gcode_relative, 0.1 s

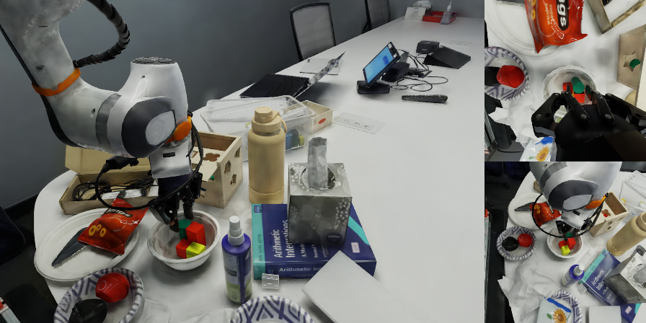R 396 110 74, 0 2 -100, 99 10 0, 43. Camera 69 -349 558, 65 55 -53, 63 -78 -4

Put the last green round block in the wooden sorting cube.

G91 G1 X-0.2 Y0.0 Z-2.2 A0.0 B0.0 C0.0 S43.0
